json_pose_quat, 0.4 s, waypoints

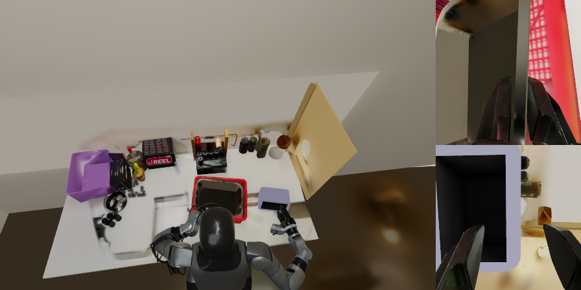R 217 -308 116, 95 26 -19, 20 -3 98, 53. L 225 -2 82, 36 -57 -74, -82 19 -54, 11. Camera -113 28 1227, 54 -3 -84, -3 -100 2
{"right": {"position": [0.217, -0.308, 0.116], "rotation": [0.364, 0.491, 0.593, 0.523], "gripper": 0.053}, "left": {"position": [0.225, -0.002, 0.082], "rotation": [0.013, 0.523, -0.772, 0.361], "gripper": 0.011}}

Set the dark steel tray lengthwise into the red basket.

{"right": {"rotation": [0.365, 0.493, 0.591, 0.524]}, "left": {"position": [0.217, 0.013, 0.114], "rotation": [0.017, 0.521, -0.773, 0.361], "gripper": 0.022}}
